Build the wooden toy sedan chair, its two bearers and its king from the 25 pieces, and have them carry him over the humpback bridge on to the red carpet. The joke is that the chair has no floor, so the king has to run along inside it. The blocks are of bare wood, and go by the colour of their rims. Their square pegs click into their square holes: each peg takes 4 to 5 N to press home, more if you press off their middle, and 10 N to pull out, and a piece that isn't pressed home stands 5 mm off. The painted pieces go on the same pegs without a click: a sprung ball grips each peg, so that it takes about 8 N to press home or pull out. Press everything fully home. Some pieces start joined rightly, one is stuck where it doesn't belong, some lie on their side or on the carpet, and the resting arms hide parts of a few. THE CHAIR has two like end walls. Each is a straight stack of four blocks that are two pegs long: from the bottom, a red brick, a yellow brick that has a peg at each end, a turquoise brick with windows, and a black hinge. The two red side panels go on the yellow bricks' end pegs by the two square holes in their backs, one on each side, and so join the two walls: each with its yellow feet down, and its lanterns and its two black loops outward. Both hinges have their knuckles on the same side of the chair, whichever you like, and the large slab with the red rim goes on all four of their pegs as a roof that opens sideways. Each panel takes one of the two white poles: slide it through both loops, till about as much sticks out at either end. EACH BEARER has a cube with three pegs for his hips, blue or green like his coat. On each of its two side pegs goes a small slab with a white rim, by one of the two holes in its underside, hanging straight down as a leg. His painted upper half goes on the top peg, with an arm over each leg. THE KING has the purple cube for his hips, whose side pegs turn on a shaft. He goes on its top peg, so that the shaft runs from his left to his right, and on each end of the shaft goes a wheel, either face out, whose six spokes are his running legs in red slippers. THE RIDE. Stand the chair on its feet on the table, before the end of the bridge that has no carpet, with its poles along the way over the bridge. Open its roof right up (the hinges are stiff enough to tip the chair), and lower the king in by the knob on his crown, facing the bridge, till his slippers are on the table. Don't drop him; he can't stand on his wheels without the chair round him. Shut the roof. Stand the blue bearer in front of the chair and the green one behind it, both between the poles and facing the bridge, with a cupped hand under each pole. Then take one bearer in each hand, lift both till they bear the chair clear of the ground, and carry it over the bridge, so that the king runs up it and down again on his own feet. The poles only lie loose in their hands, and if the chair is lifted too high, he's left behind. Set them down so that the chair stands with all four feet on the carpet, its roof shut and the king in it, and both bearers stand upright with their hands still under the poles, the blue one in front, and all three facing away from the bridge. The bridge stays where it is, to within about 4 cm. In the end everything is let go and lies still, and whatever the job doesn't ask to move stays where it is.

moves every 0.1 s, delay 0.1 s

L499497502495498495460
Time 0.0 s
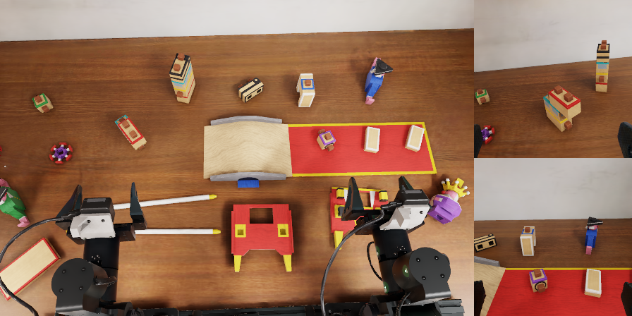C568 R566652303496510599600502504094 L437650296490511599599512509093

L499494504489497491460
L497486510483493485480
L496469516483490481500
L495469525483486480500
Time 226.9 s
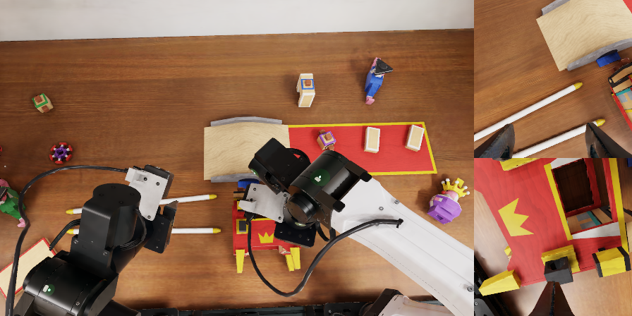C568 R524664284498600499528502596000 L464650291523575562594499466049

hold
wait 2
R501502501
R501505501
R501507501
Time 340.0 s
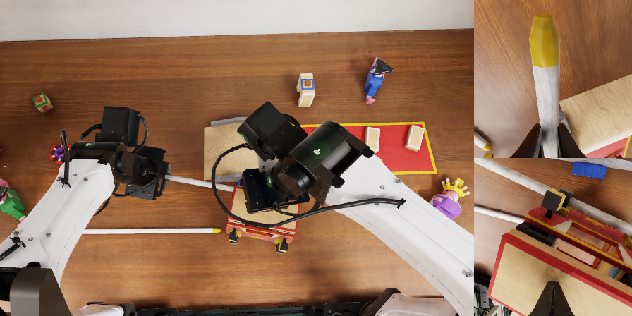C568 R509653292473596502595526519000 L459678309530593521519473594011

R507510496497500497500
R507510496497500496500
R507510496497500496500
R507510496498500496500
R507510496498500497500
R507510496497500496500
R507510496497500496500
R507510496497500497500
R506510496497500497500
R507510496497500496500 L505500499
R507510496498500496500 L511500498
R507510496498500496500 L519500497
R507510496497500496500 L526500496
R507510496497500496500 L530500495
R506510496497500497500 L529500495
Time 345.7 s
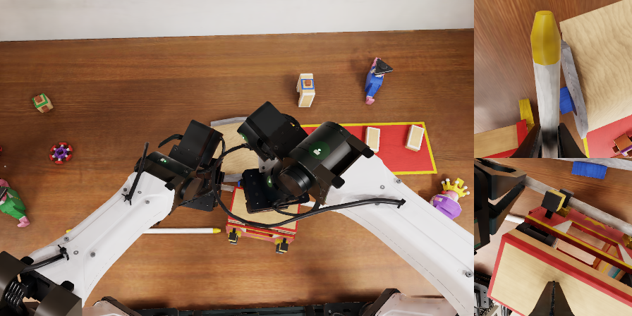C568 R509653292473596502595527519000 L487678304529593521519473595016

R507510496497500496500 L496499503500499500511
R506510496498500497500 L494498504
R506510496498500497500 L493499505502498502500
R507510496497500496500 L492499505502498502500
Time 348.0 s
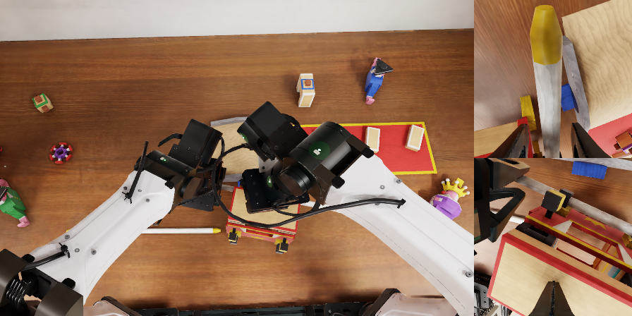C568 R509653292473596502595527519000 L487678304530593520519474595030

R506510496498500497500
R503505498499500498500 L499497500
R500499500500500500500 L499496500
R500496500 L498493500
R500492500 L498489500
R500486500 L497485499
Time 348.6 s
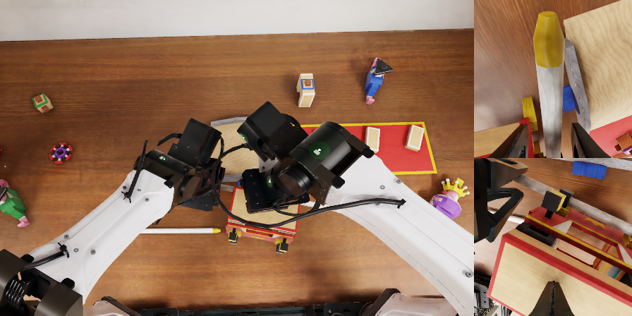C568 R509653292473596502595526519000 L487678304529594519519475595030

R499480502 L497482499
R497481504 L499484500503500498500
R497486504503500502500 L501487502503500498500
R498492503 L501492501
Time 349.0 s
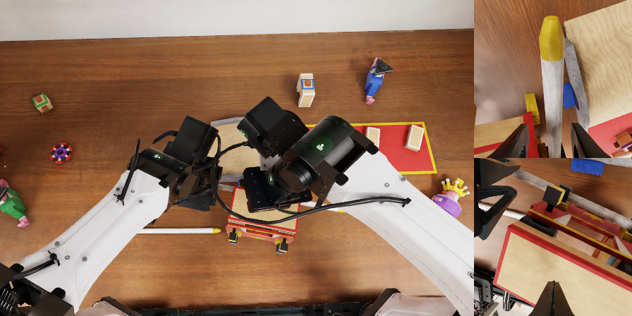C568 R509650292474597501595526519000 L486675303529594519519475595030

R499493502 L501493501
R499493502 L501494501
R499493502 L501494501
R499493502 L501494500
R499493502 L501494500
R498493502 L501494500
R499494502 L501494500
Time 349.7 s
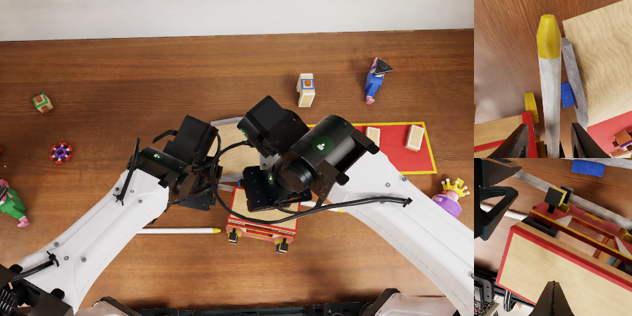C568 R509650292473596501595526519000 L486675303529594519519475595030

R499496501 L501494500
R500497500 L501494500
R500497500 L501495500
R500497500 L501497500
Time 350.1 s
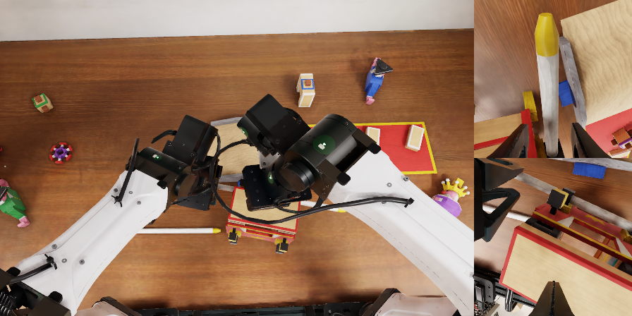C568 R509649292473596502595526519000 L486674303529594520519474595030

R500497500
R500497500
R499497500
R500498500
hold
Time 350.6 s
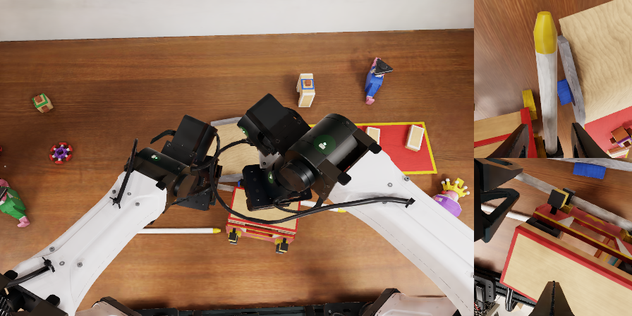C568 R509649292473596502595526519000 L486673303529593520519474595030

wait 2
R512492502506498502500 L495486497
R523485504512497503500 L490473495
R546487504524494503500 L467472497499497502500
R564494506532493502500 L446481500497495503500
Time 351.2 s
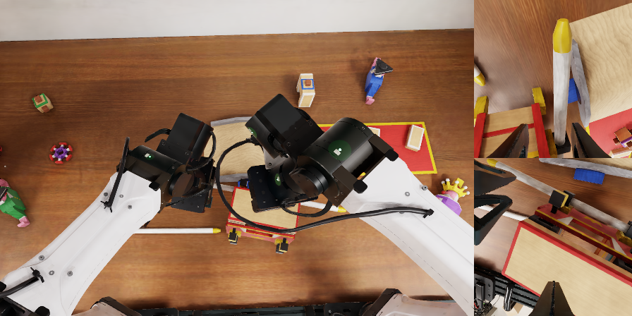C568 R512645292469595509593529523000 L482669301528594518518477596030

R570507503534493497500 L432495492493494504500
R565515502534493493500 L432501486492496503500
R553523500528494489500 L436502475491498500500
R545525499522495487500 L439506467490498498500
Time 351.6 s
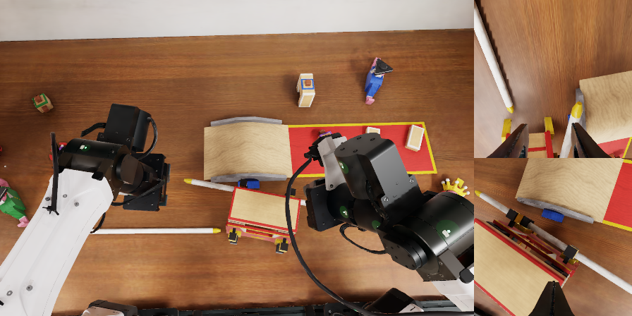C568 R531643294463582543591521537000 L458665297520597512505487599030

R532522501515497488500 L450519462490499495500
R524519501510498490500 L460532458490500494500
R516516502506499492500 L481544467492503494500
R513515501504500494500 L497548478495505495500
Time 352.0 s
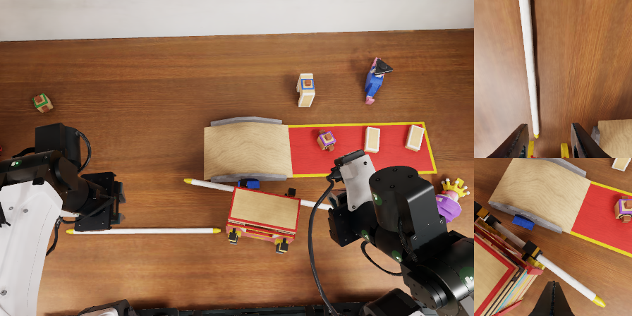C568 R540646294467576557590507542000 L439670287521598504496497600030

R509513501502500496500 L508542489497505496500
R507512501500501497500 L510536489496503496500
R506511502 L510527490495501496500
R505511502 L510520490495501496500
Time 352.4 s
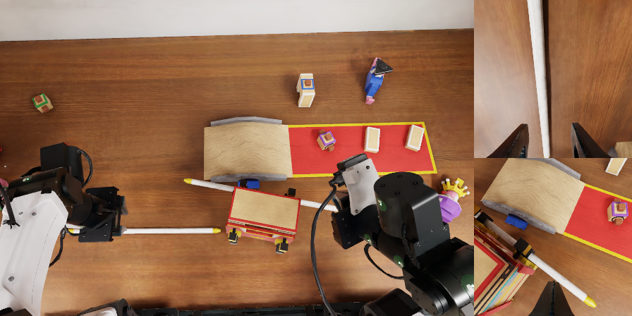C568 R542647294469574559590503544000 L438680284523597504499496600030

R505511501 L508515491496501496500
R504511501 L507513492496501497500
R504511501 L507512492496501497500
R504511501 L507512492496501497500
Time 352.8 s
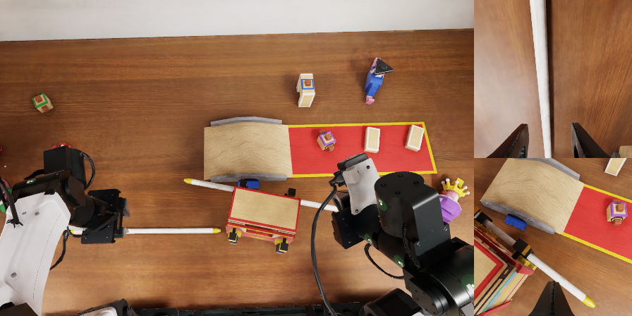C568 R542647294469574559590503544000 L438682284523597504499497600030

R504511501 L507512492496501497500
R504511501 L507512492496501497500
R504509501 L507511492496501497500
R503506501 L507511492496501497500
R501503501 L507511492496501497500
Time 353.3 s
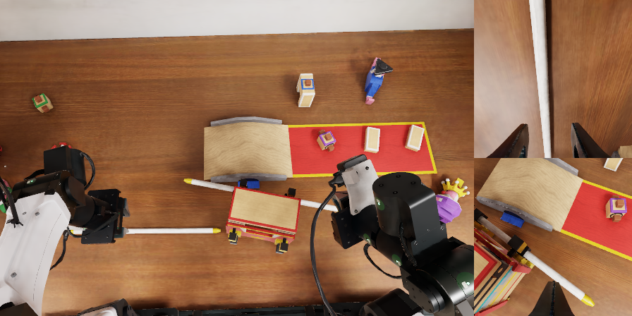C568 R543649294470575559590503543000 L438682284523597504499497600030

R501502500 L507511492496501497500
R501502500 L507511492496501497500
R501502500 L506509494497501497500
R501502500 L504505497
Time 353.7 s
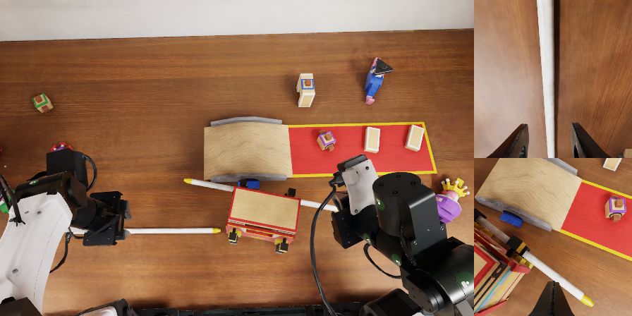C568 R543649294470575559590502543000 L439684283525597501499499600030

R501502500 L503503499
L502502499
L502502499
L501502499
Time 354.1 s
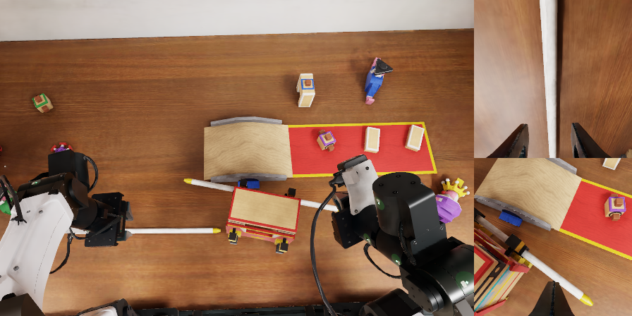C568 R543649294471575559591502542000 L440684282526597501499499600030

L501502499
L501502499
L501502499
L501502499
L501501499
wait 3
L504509500499500501500
L507517500499500502500
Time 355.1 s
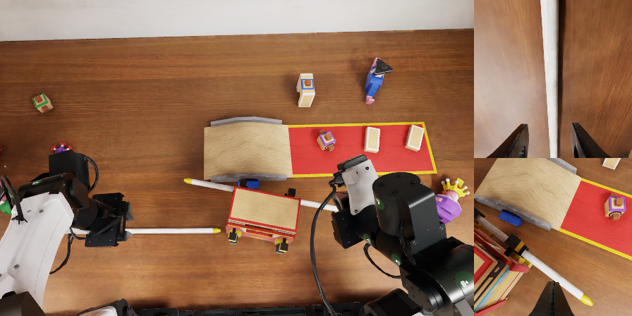C568 R543650294471575559591502542000 L440685282526597501500499600030

L506516498498499502500
L503514496498497502500
L501513499499497503500
L501513498498497502500
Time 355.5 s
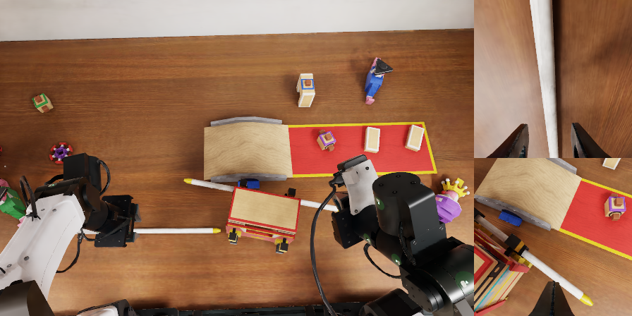C568 R543650294471575559591502542000 L443690283526597501502498600030

L500511497498497502500
L499509498498497502500
L499508499498498502500
L498509499498498502500
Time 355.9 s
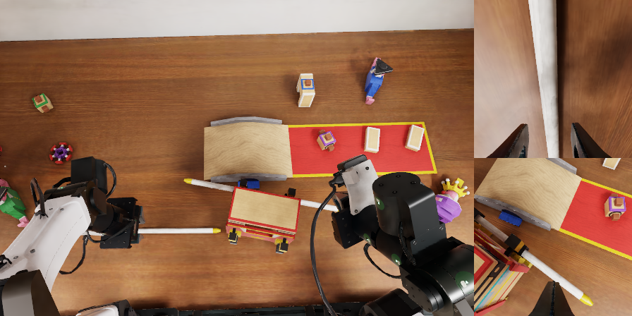C568 R543650294471575559591502542000 L444694282526597501501499600030

L498507498499498503500
L498506498499498503500
L498505499499498502500
L497503500499498502500
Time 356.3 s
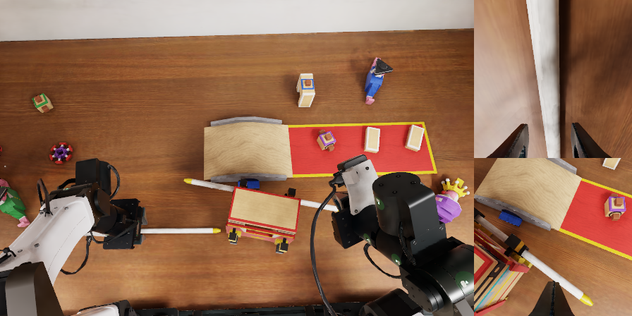C568 R543650294471575559591502542000 L445696282526597500501499600030

L497503499499498502500
L497502499499498502500
L497501499499498502500
L497501499499498502500
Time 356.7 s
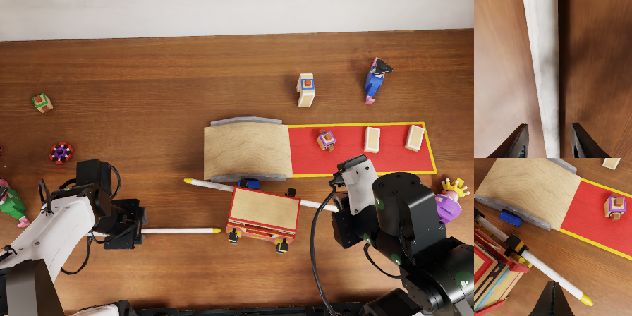C568 R543650294471575559591502542000 L445696282526597500501500600030

L496501499499498502500
L496501499499498503500
L496501499499498503500
L496501499499498502500
L497501500499498502500
L497501500499498502500
L496501500499498502500
L496500500499498502500
L496500500499498503500
L496500500499498503500
L496500500500498503469
L496500500500498502469
L496500500500498502489
L496500501500498502490
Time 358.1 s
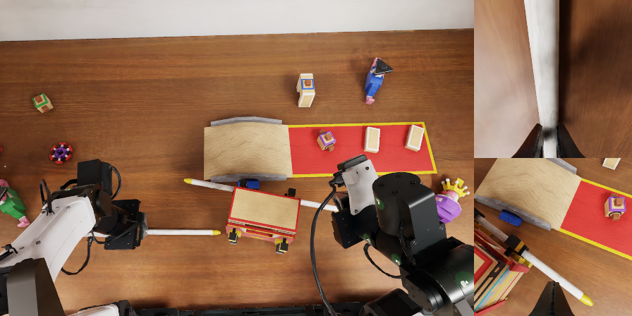C568 R543650294471575559591502542000 L445697282526597500501500600010

L496500501500498502490
L496500500500498503490
L496500500499498503490
L496500500499498503490
L496499501500498502490
L496499501
L496499501
L496500500500498502490
L496500501500498503490
L496500500
L496499500
L496499500
L496499501
L496499501
L496499501
R494498499499492495500 L496484501499499502490
R489496499499484491500 L496469502
R481490498499472485500 L497452510495504502490
R473483498500464482500 L498442522494508502490
R467479497501457483500 L500448523492511502490
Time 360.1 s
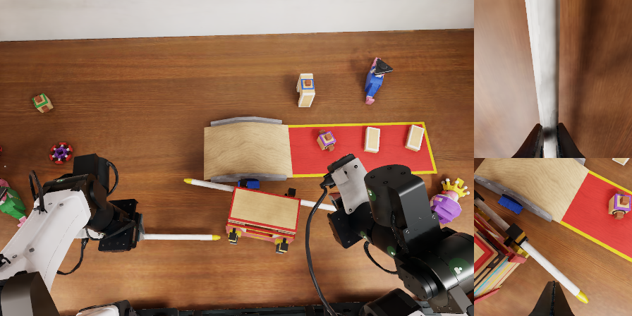C568 R541651294472581551583494555000 L445687279526596489502511599010

R466481496502454483500 L501459519490513501490
R466481495502452485500 L501480513491511501490
R465483495502451486500 L501495512495509501490
R464485494502450487500 L501503507498506501490
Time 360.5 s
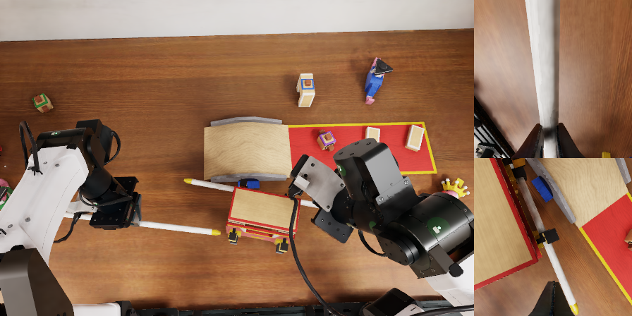C568 R532648293470589534550484585000 L446676284524594474513523596010

R464487493502449489500 L500503505499504501490
R463489491501449491500 L499499505
R463490491501449492500 L499499505
R463492489500449494500 L499498506
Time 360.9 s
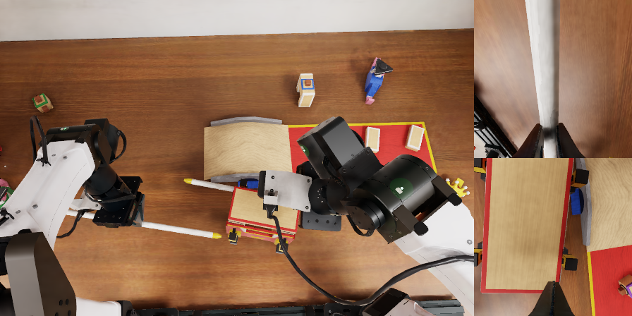C568 R522647291471594517502483599000 L447677284523593471516526595010

R464494489500450495500 L499498506
R467496489500454497500 L499498506
R470497489500459499500 L499498506
R476499490499467501500 L499498506
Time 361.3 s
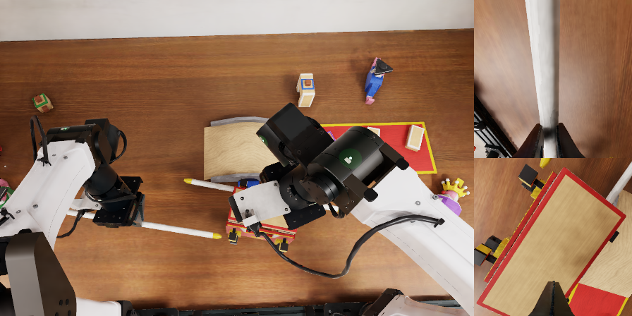C568 R512648289475597502457488589000 L447677284523593470516527595010

R480500490499473502500 L498497506
R485501492499482502500 L499498504
R488500493499488502500 L499499502
R490497494499493502500
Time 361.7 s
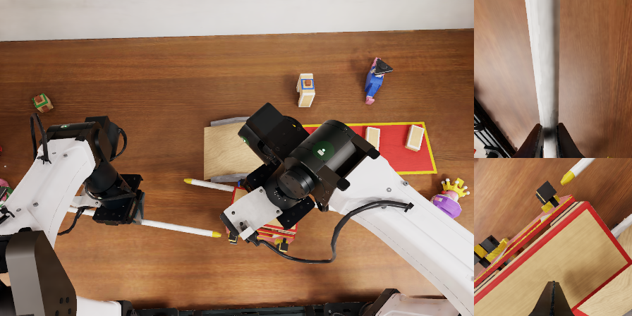C568 R508650287477597495437489577000 L446677285522593471517526595010

R492497494499495502500
R492496494499496502500
R492496495499496502500
R492496495498497502500
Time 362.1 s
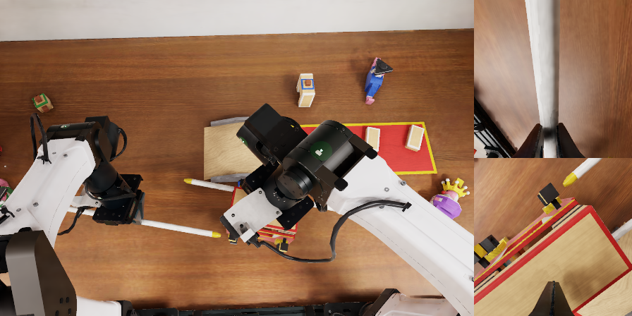C568 R508650287477597495435489575000 L446677285522593471517525595010

R493496495498497502500
R493496495498497502500
R493496495499497502500
R493496495499497502500
R493496495499497502500
R493496495499497502500
R493496495498498502500
R493496495498498502500
R492501495498497502500 L505500498
R492505495498497501500 L509500496
R493506494498497501500 L509500496
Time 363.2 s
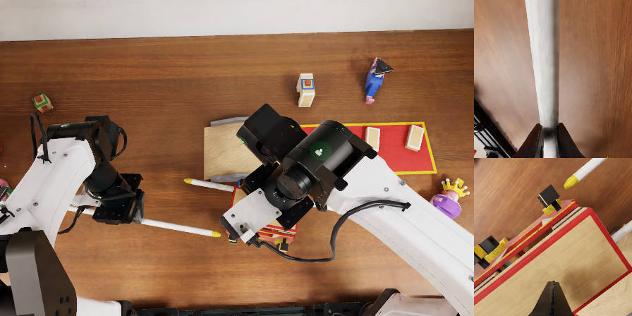C568 R507650287476597495435488575000 L447677285522593471518525595010

R495509492497498500500 L508500496
R497511492496498499500 L507500495
R497509492496498499500 L507500495
R498509492496498498500 L505500495
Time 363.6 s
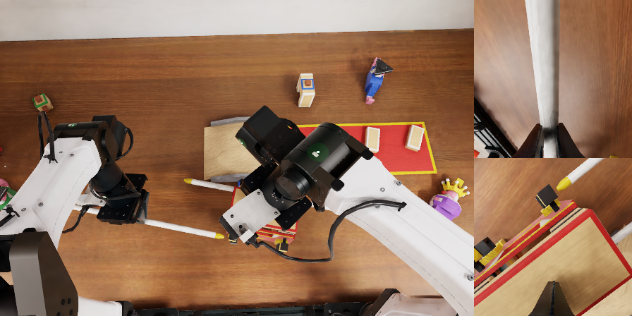C568 R507652287476597494435488575000 L448677285521593471519526595010

R499510492496498497500 L504500495
R500511492496498496500 L503500495
R500511492496498496500 L503501495
R500511493496498496500 L503500496
R500511493496498496500 L503500495
R500511492496498496500 L503501495
R500511493496498496500 L503501495
R500511493496498496500 L503500495
R500511493496498496500 L503500495
R500511493496498496500 L503500495
R500511493496498496500 L503500496
R500511493496498497500 L503501495
R500511493496498497500 L503501495
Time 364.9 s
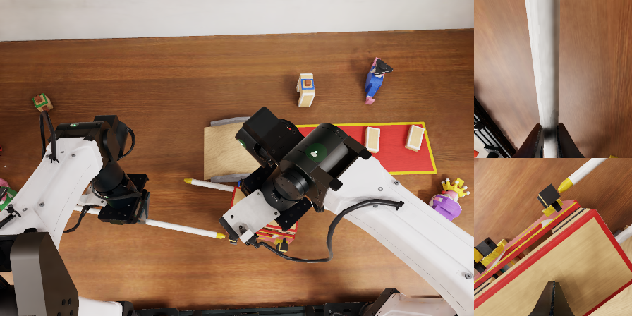C568 R507653287477597494435489575000 L449677285521593471518526595010

R500511493496498496500 L503500495
R500511493496498496500 L503500495
R500511493496498497500 L503500496
R500511493496498497500 L503500496
R500511493496498497500 L507500495
R500511493496498496500 L510500494
R500511493496498496500 L513500493
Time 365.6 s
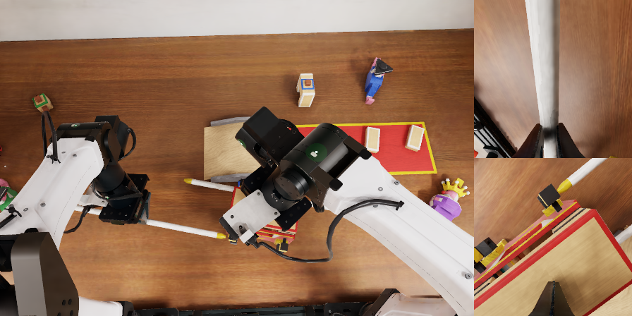C568 R507653287477597494435489575000 L449677285520593470518526595010

R500511493496498497500 L514500493
R500511493496498497500 L514499493
R500511493496498496500 L513499493500497498491
R500511493496498496500 L511500494501497498491
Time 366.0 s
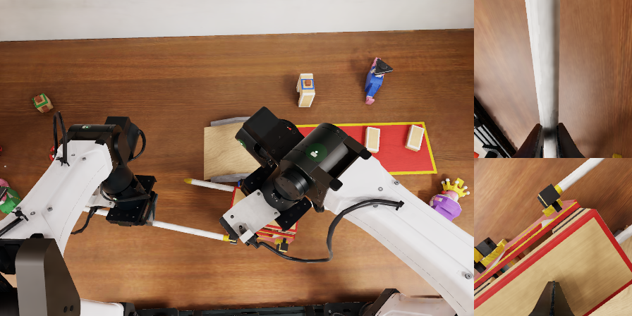C568 R507653287477597494434489575000 L453677284519594471519526595010

R500511493496498497500 L511500494
R500511493496498497500 L511501493
R500511493496498496500 L510501493
R500511493496498496500 L509501493
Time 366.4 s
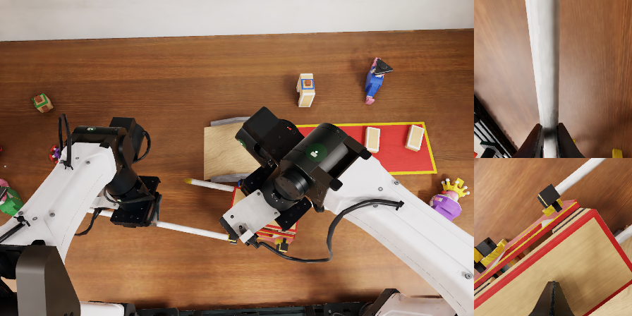C568 R507653287477597494434489575000 L455677284520594471519525595010

R500511493496498497500 L506501493
R500511493496498497500 L505501494
R500511493496498496500 L503501494
R500511493496498497500 L503501495
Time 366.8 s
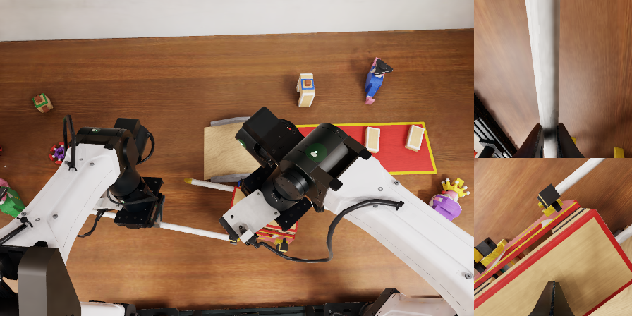C568 R507653287477597494434489575000 L456677283521594471518525595010

R500511493496498497500 L503501495
R500511493496498496500 L503501495
R500511493496498496500 L503501495
R500511493496498497500 L503501495
R500511493496498497500 L502500496
R500511493496498497500 L501500497
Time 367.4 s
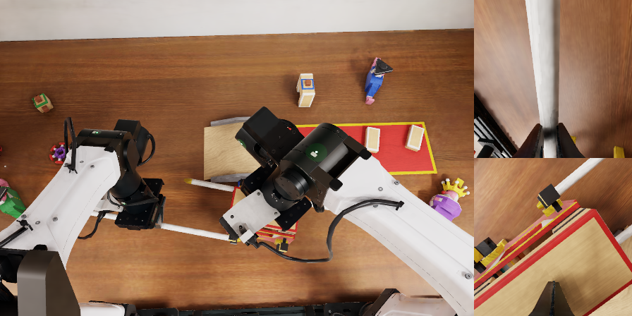C568 R507653287477597494434489575000 L457677283521594472517525595010

R500511493496498496500
R500511493496498496500
R500511493496498497500
R500511493496498497500 L505500498
R500511493496498496500 L511500497
R500511493496498496500 L518500496
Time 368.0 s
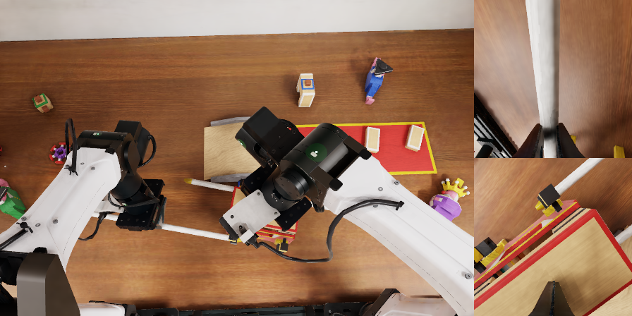C568 R507653287477597494434489575000 L458677283522594472517524595010

R500511493496498497500 L521501494
R500511493496498497500 L515500495
R500511493496498496500 L514500495
R500511493496498496500 L513500495
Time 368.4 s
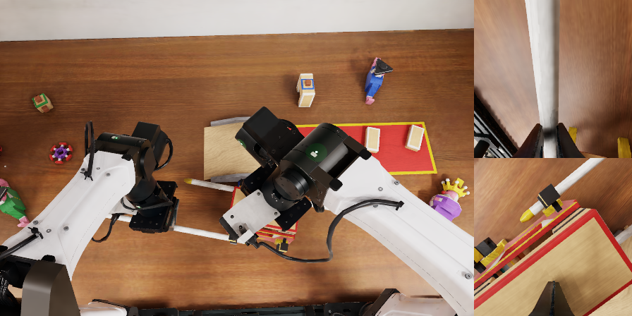C568 R507653287477597494434489575000 L464677282521594473518524596010

R500511493496498497500 L513500496
R500511493496498497500 L511501496
R500511493496498497500 L510501496
R500511493496498497500 L509501496
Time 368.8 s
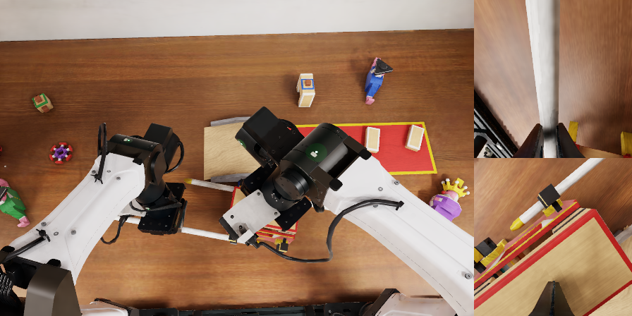C568 R507653287477597494434489575000 L468677281521594473518524596010

R500511493496498496500 L506501497
R500511493496498496500 L505500497
R500511493496498497500 L506500497
R500511493496498497500 L506501498
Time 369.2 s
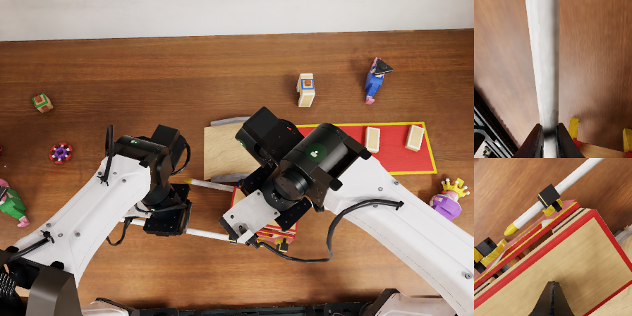C568 R507653287477597494434489575000 L470677280522594473517524596010

R500511493496498497500 L505501498
R500511493496498496500 L503501498
R500511493496498497500 L502501498
R500511493496498497500
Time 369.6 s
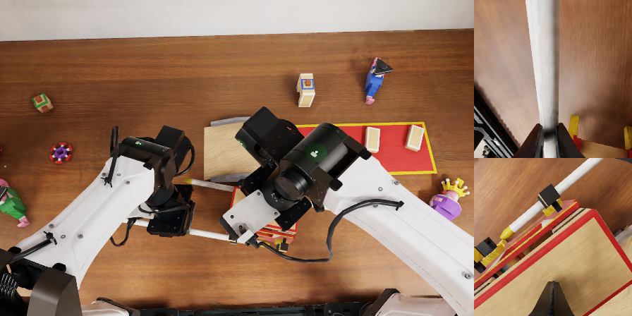C568 R507653287477597494434489575000 L472677280522594473517524596010

R500511493496498496500
R500511493496498496500
R500511493496498497500
R500511493496498497500
R500511493496498497500
R500511493496498496500
R500511493496498496500
R500511493496498497500
R500511493496498497500
R500511493496498497500
R500511493496498497500 L504500499499502501490
R500511493496498497500 L508499500499503502490
R500511493496498497500 L512499499
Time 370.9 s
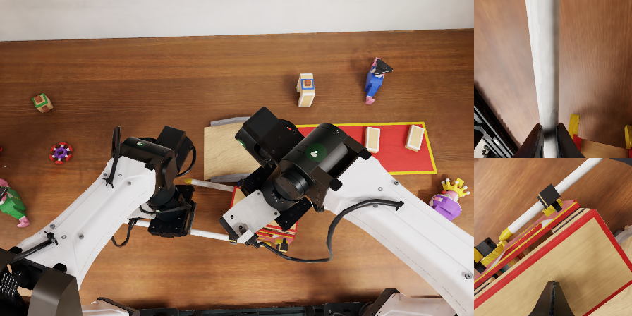C568 R507653287477597494434489575000 L473677280522594473517524596010

R500511493496498496500 L513500499
R500511493496498496500 L513500499
R500511494497498497500 L512500499
R500511494497499497500 L511500499
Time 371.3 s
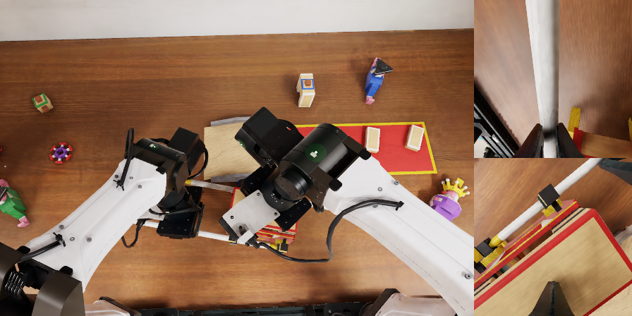C568 R507653286477597494434489575000 L476677279520594473518524595010

R501511494497499496500 L510500499
R501511494496499496500 L510500499
R501511494496499497500 L508501500
R500511494497498497500 L508501500
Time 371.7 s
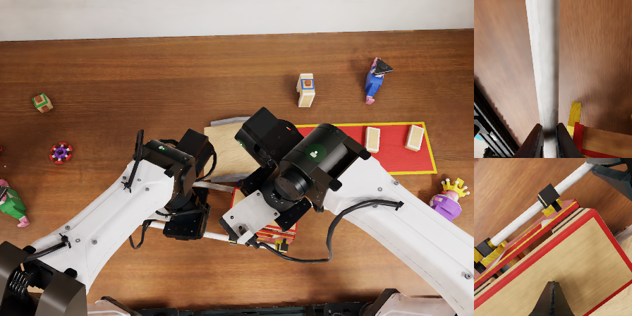C568 R507653286477597494434489574000 L479677279520594473518524596010

R500511494497498497500 L508501500
R501511494496499497500 L507501500
R501511494496499497500 L505501500
R500511494497499497500 L504501500
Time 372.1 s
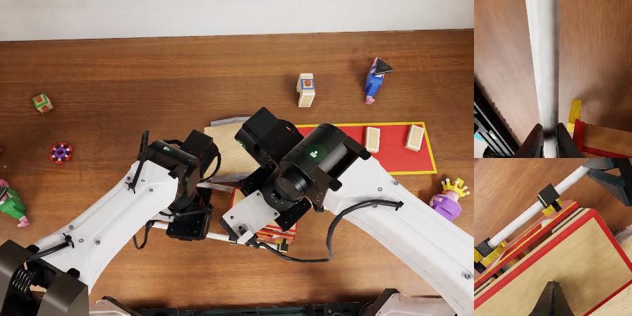C568 R507653286477597494434489574000 L480677279520594473518524595010

R501511494497499497500 L504501500
R501511493496499496500 L503500500
R501511494496499497500 L502500501
R500511494497499497500
